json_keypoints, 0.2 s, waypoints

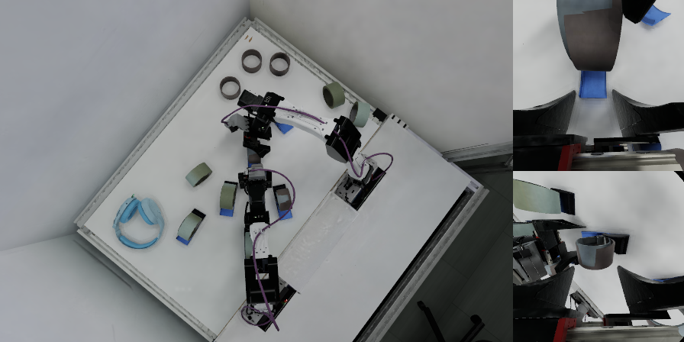R 384 -155 105, -4 58 -81, 55 -66 -50, 91. L 339 -67 20, 58 -63 -51, -73 -68 1, 75. Camera 292 -6 1184, 4 -6 -100, -78 -62 1
{"right": {"points": [389.2, -224.9, 202.6, 353.4, -118.3, 133.0, 414.6, -191.9, 77.1]}, "left": {"points": [268.8, 8.2, 81.3, 304.1, -99.9, 20.1, 373.6, -34.7, 19.2]}}

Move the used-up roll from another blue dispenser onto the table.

{"right": {"points": [389.2, -224.9, 202.6, 353.2, -118.0, 133.3, 414.9, -192.2, 76.9]}, "left": {"points": [273.0, 5.0, 84.4, 308.5, -104.0, 25.1, 378.2, -39.1, 24.0]}}
